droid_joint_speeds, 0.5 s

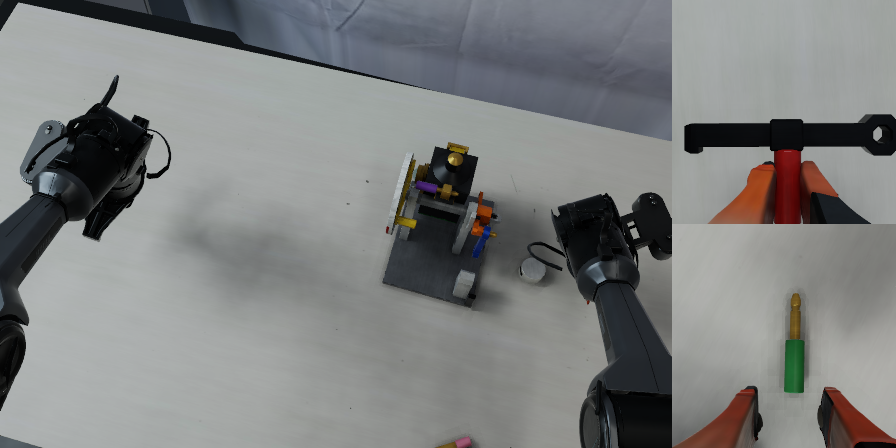R joints 10 126 -92 -25 56 86, 460 -303 63, 19 -36 -91, -90 -43 -2, 34. L joints 4 108 -78 22 58 -99, 396 354 127, 19 33 -92, 98 -7 17, 13. Camera 68 -32 895, 41 10 -91, 25 -97 0

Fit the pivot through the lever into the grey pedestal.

[0.00, 0.00, 0.00, 0.00, 0.00, 0.00, 0.66, 0.00, -0.04, 0.08, -0.07, -0.05, 0.05, 1.00]
